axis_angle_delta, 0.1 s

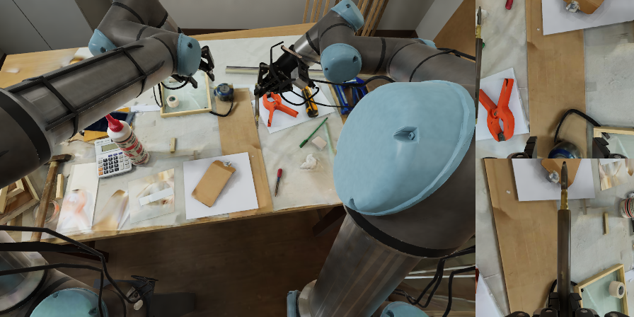R 615 -49 161, -3 62 -79, 1 79 62, 12. L 630 122 191, 5 -40 -91, -12 91 -40, 55. Camera 65 -13 766, 46 3 -89, 4 -100 -2

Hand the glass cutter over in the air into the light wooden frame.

right position: 2.2 4.9 4.2; rotation: 0.99 -0.01 0.17 14.4; gripper: 0.0
left position: -2.5 -5.4 4.5; rotation: -0.98 -0.13 -0.18 8.8
